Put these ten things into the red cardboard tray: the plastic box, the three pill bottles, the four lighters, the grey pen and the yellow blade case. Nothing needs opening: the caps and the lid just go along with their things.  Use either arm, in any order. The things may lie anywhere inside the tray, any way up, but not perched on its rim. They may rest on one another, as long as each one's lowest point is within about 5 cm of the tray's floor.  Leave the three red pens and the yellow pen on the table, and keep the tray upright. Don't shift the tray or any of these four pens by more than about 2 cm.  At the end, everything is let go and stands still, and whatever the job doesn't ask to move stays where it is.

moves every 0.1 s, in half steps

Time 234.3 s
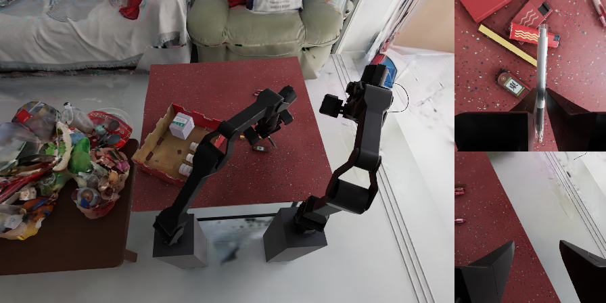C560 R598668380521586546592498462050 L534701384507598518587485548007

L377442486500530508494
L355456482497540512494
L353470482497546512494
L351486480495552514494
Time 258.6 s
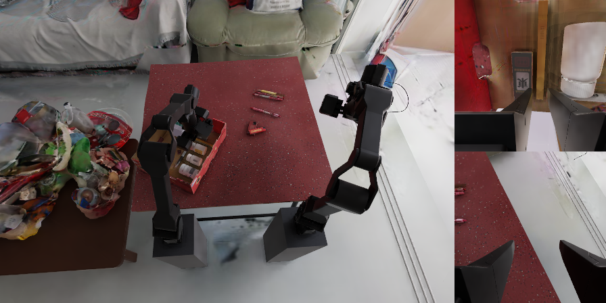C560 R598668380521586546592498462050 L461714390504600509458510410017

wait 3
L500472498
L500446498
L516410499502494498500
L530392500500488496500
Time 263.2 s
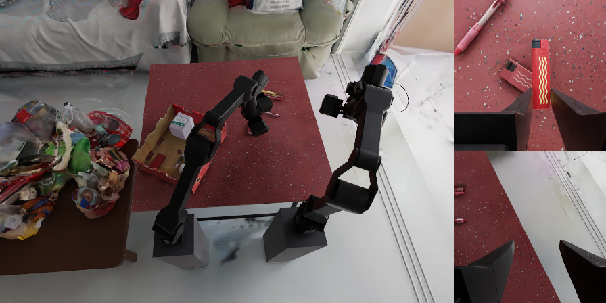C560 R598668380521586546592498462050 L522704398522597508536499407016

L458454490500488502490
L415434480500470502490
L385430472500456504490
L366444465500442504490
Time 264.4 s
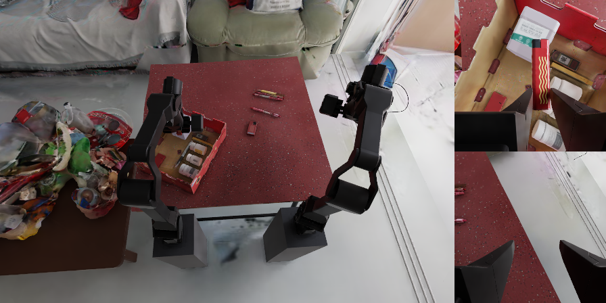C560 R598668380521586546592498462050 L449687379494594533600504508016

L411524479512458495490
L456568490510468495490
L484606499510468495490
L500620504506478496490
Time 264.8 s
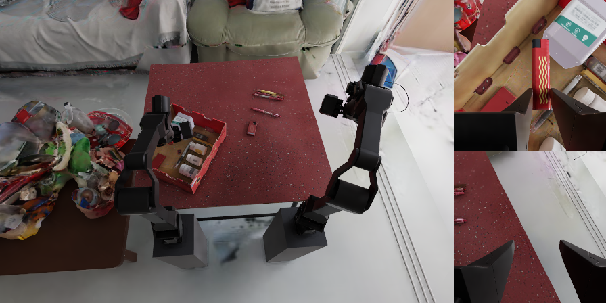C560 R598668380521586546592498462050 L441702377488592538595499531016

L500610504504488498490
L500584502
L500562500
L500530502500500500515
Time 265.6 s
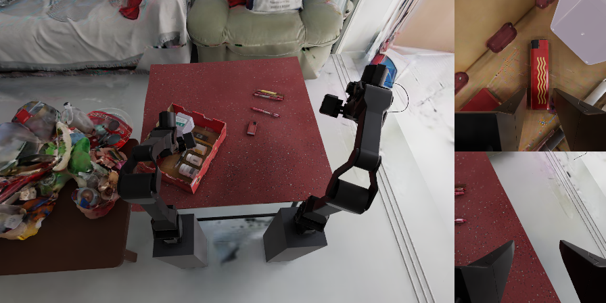C560 R598668380521586546592498462050 L440717377487591539594498534029

hold
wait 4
L500470498
L500438498
L508396500500504500500
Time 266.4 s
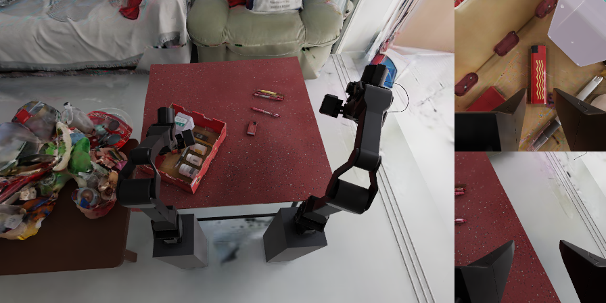C560 R598668380521586546592498462050 L441709377487592538594499534029

L518372501498508500500
L555386513496514500520
L589416521492516500520
L621458530490522499509
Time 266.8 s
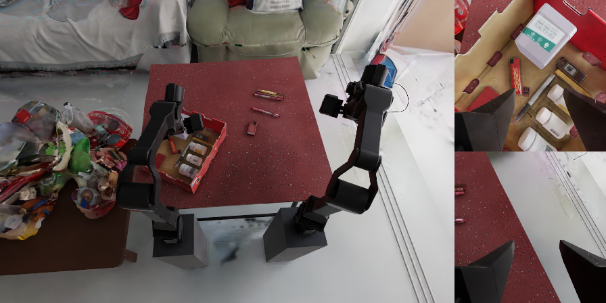C560 R598668380521586546592498462050 L454690381491593536597500525051

L632482535490524501500
L640498537488528501500
L640496537490530499500
L638498537490532499500
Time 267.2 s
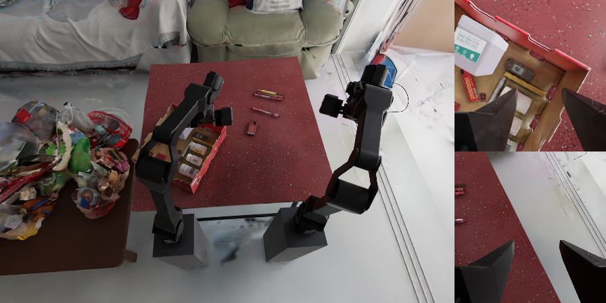C560 R598668380521586546592498462050 L481689388497596529600502505049

L640500537490532497500
L640510535490528497500
L640516537492526498500
L630538535494524498500
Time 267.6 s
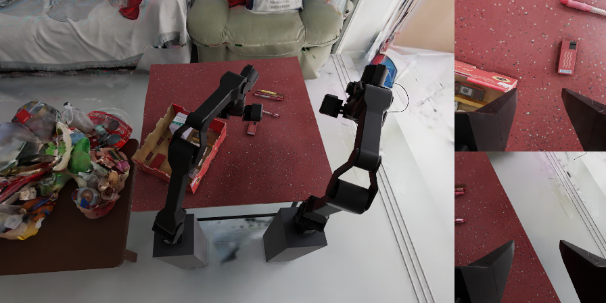C560 R598668380521586546592498462050 L508692396504597523599500485049

L622554532494522498500
L579562522496512500500
L539560512498506500500
L512534507
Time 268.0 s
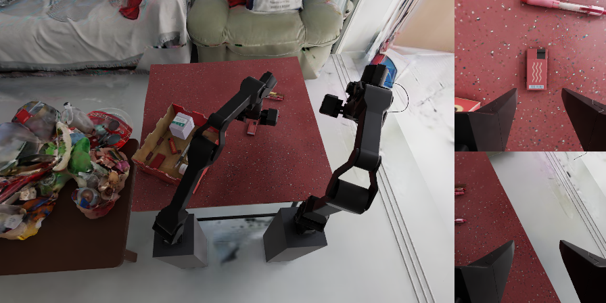C560 R598668380521586546592498462050 L522704399506598520597499477049

L504512502
hold
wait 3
L503520512
L509542520
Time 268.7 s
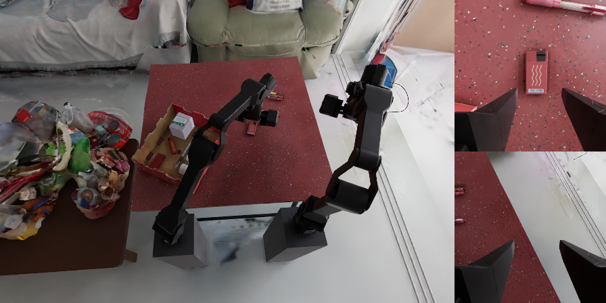C560 R598668380521586546592498462050 L523707401506598520597499477049

L509556522
L505558516
L503546512
L504536508
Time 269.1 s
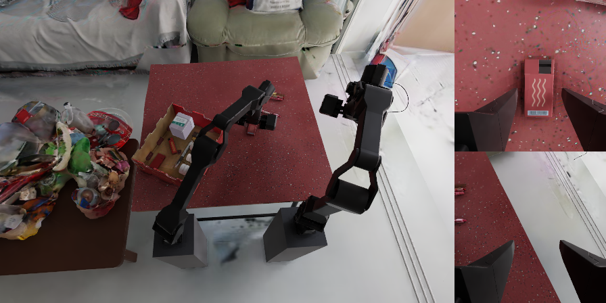C560 R598668380521586546592498462050 L524717404506598520597499477049

L500518506500502500460
L500508502500502500460
L500502500500500500466
L500500500500500500471
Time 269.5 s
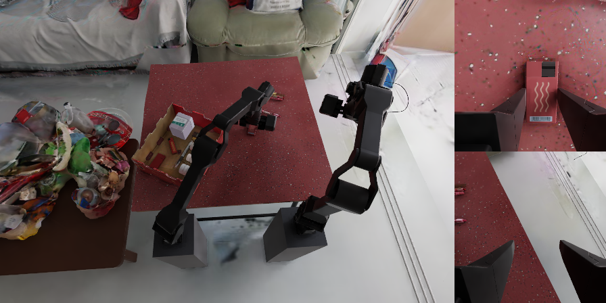C560 R598668380521586546592498462050 L523719404506598520597499476030

L500488500500500500472
L500474500500500500472
L498446500506500496490
L498428498510500493490
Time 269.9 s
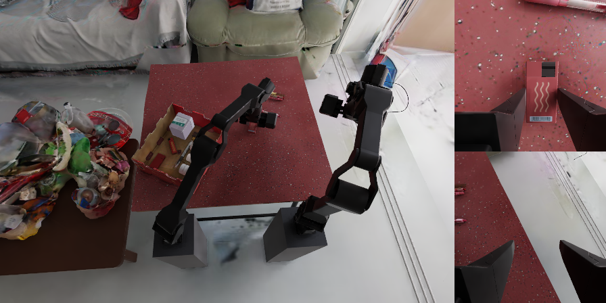C560 R598668380521586546592498462050 L523714404507598521597498476030

L500452498508500494490
L500484500
hold
hold
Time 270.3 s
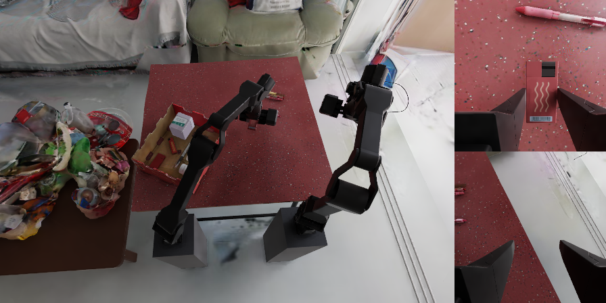C560 R598668380521586546592498462050 L524708404509596525597497476030

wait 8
L488470495498500502490
L476440491
L439424471498504504490
L406426455498504506490
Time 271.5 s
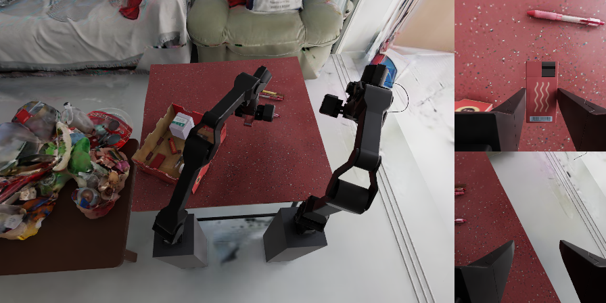C560 R598668380521586546592498462050 L516696400508597523597498475030

L379448444497506510490
L369466439495506510490
L365486437495508512490
L365492437495508512490
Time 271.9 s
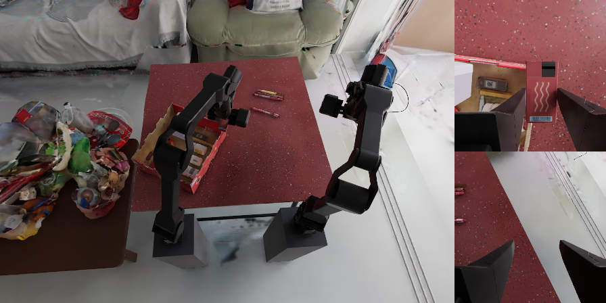C560 R598668380521586546592498462050 L490688388503598520595504471030

L365500437493508512490
L365502437493510512490
L363504437493510512490
L365504435493508512490
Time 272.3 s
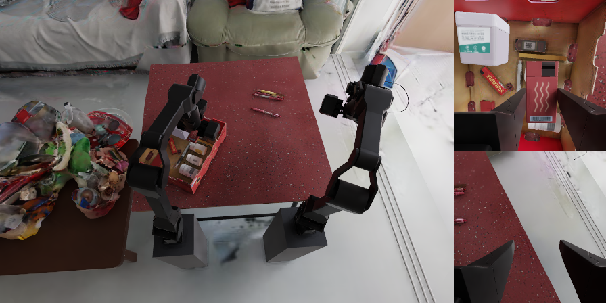C560 R598668380521586546592498462050 L463688375497599516593509464030

L365512437495506512490
L367518437495506512490
L392554450496506508490
L418586464496506506490
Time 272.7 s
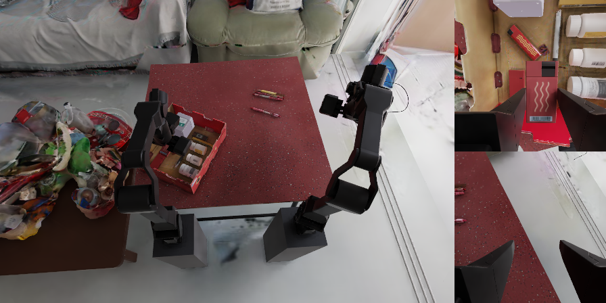C560 R598668380521586546592498462050 L439695364492599514591513460030

L459604482496504504490
L482604495
L498582502
L498562500
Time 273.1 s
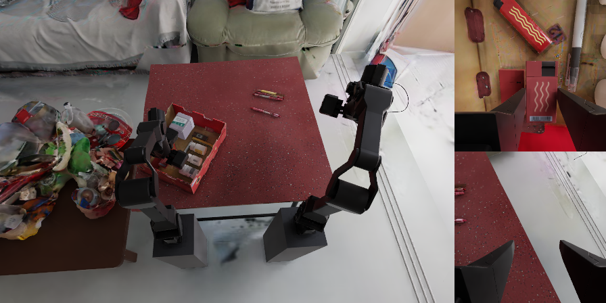C560 R598668380521586546592498462050 L435713362492599513590513459030

L500530502502500500515
L502512500500500500515
L500502500500500500514
hold
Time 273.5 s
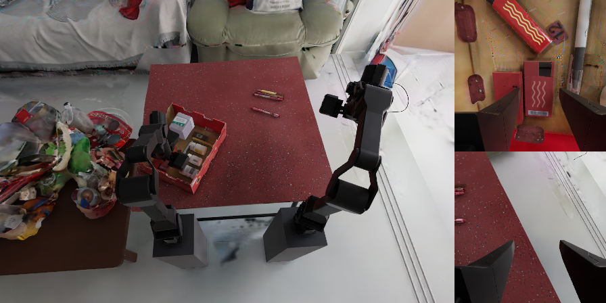C560 R598668380521586546592498462050 L435716362492599513590513459042

hold
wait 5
L500474498
L500448498
L500408496
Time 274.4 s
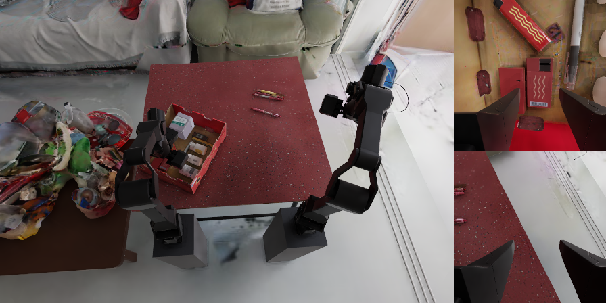C560 R598668380521586546592498462050 L435711362492599513590513459043

L500384494
L503376478
L508384456
L508418456500500500528
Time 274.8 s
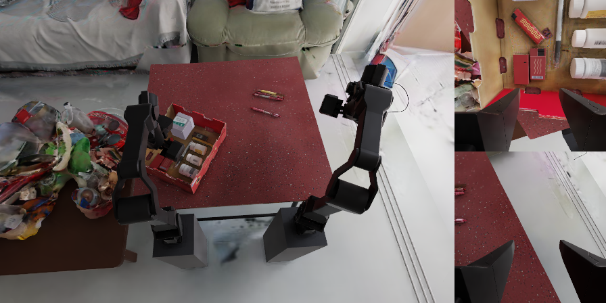C560 R598668380521586546592498462050 L436686357492599513590513459049

L506448460500500500528
L503478478500500500515
L500492494
hold
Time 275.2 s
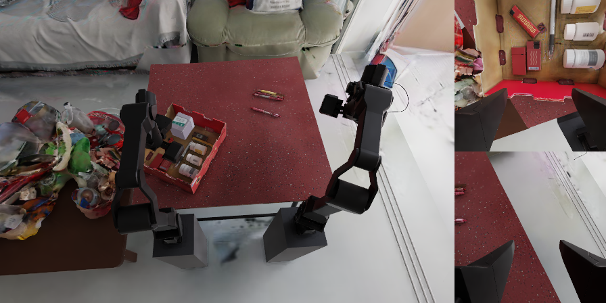C560 R598668380521586546592498462050 L437681353492599513590513458071

hold
hold
hold
hold
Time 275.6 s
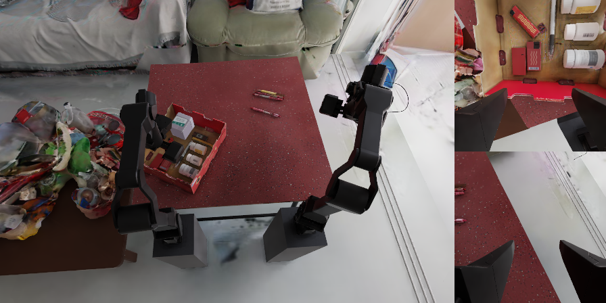C560 R598668380521586546592498462050 L437682353492599513590513458071

hold
hold
hold
hold
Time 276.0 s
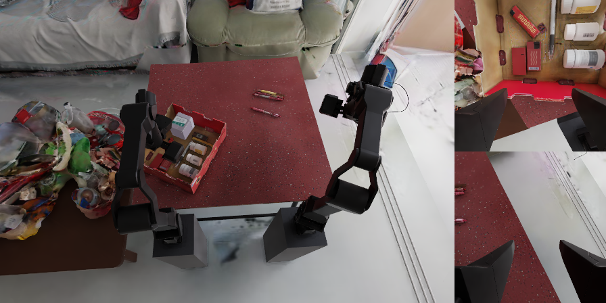C560 R598668380521586546592498462050 L437681353492599513590513458071

hold
hold
hold
hold
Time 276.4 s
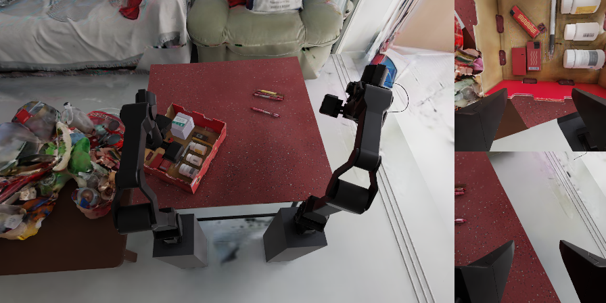C560 R598668380521586546592498462050 L437681353492599513590513458071

done
